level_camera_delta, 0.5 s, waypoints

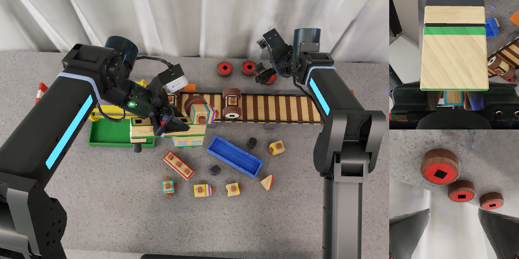R 209 777 485, -37 78 50, -83 -4 -56, 66. L -32 580 217, 75 64 -17, -25 52 82, 31. Camera 845, -1 94 33, 100 1 0

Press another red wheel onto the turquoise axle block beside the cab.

R499513515505498498501 L496495505496493501469
